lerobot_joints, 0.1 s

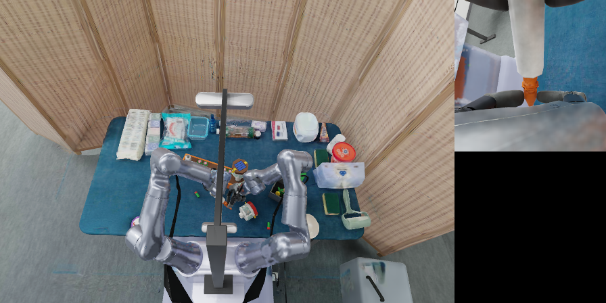R joints 103 -64 3 -114 66 27 -56, 249 -37 129, -61 53 -59, 74 12 -66, 15, tips -10 102 113, -23 124 133, -28 82 85, -45 82 78, -63 85 72. L joints -121 -67 -15 -99 -93 62 94, 287 36 189, -52 3 -86, 86 -1 -52, 25, tips -5 93 118, 14 121 146, 16 84 79, 34 89 74, 51 88 66. Camera -188 -7 1331, 52 -1 -85, 2 -100 3
{"right_j1.pos": 102.8, "right_j2.pos": -63.7, "right_j3.pos": 3.0, "right_j4.pos": -114.4, "right_j5.pos": 65.7, "right_j6.pos": 26.9, "right_j7.pos": -55.6, "right_grip.pos": 14, "right_thumb_x.pos": -9.8, "right_thumb_y.pos": 102.0, "right_thumb_z.pos": 112.5, "right_index_x.pos": -23.2, "right_index_y.pos": 123.9, "right_index_z.pos": 132.9, "right_middle_x.pos": -28.2, "right_middle_y.pos": 81.6, "right_middle_z.pos": 85.4, "right_ring_x.pos": -45.0, "right_ring_y.pos": 82.3, "right_ring_z.pos": 77.6, "right_little_x.pos": -63.1, "right_little_y.pos": 85.0, "right_little_z.pos": 72.5, "left_j1.pos": -121.1, "left_j2.pos": -67.2, "left_j3.pos": -15.3, "left_j4.pos": -99.2, "left_j5.pos": -93.3, "left_j6.pos": 62.2, "left_j7.pos": 93.7, "left_grip.pos": 25, "left_thumb_x.pos": -5.3, "left_thumb_y.pos": 92.9, "left_thumb_z.pos": 118.5, "left_index_x.pos": 14.3, "left_index_y.pos": 120.6, "left_index_z.pos": 146.4, "left_middle_x.pos": 16.2, "left_middle_y.pos": 84.1, "left_middle_z.pos": 79.1, "left_ring_x.pos": 34.1, "left_ring_y.pos": 89.4, "left_ring_z.pos": 73.5, "left_little_x.pos": 51.4, "left_little_y.pos": 87.6, "left_little_z.pos": 66.4}

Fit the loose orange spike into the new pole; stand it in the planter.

{"right_j1.pos": 105.7, "right_j2.pos": -63.2, "right_j3.pos": 2.1, "right_j4.pos": -112.5, "right_j5.pos": 72.2, "right_j6.pos": 25.6, "right_j7.pos": -59.8, "right_grip.pos": 0, "right_thumb_x.pos": -9.9, "right_thumb_y.pos": 101.9, "right_thumb_z.pos": 112.7, "right_index_x.pos": -23.2, "right_index_y.pos": 123.9, "right_index_z.pos": 132.9, "right_middle_x.pos": -28.2, "right_middle_y.pos": 81.6, "right_middle_z.pos": 85.3, "right_ring_x.pos": -45.0, "right_ring_y.pos": 82.3, "right_ring_z.pos": 77.6, "right_little_x.pos": -63.1, "right_little_y.pos": 85.0, "right_little_z.pos": 72.5, "left_j1.pos": -121.1, "left_j2.pos": -67.2, "left_j3.pos": -15.3, "left_j4.pos": -99.1, "left_j5.pos": -93.2, "left_j6.pos": 62.2, "left_j7.pos": 93.7, "left_grip.pos": 0, "left_thumb_x.pos": -5.2, "left_thumb_y.pos": 92.7, "left_thumb_z.pos": 118.9, "left_index_x.pos": 14.3, "left_index_y.pos": 120.4, "left_index_z.pos": 146.4, "left_middle_x.pos": 16.2, "left_middle_y.pos": 84.1, "left_middle_z.pos": 79.1, "left_ring_x.pos": 34.1, "left_ring_y.pos": 89.4, "left_ring_z.pos": 73.5, "left_little_x.pos": 51.4, "left_little_y.pos": 87.6, "left_little_z.pos": 66.3}
